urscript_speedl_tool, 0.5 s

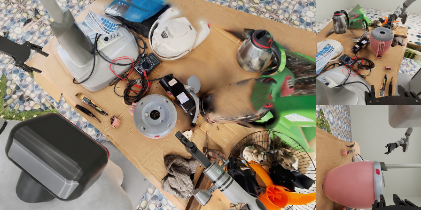R 77 752 80, -67 8 73, -6 -100 6, 27. L -403 675 326, 68 71 -18, -25 0 -97, 59. Camera 960, 0 97 25, 100 0 0

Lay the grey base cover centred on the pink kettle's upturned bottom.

speedl(in_tool([0.001, 0.007, -0.021, 0.00, 0.00, 0.00]), a=5) # right
rq_move(147) # right
speedl(in_tool([0.000, 0.000, 0.000, 0.00, 0.00, 0.00]), a=5) # left
rq_move(20) # left
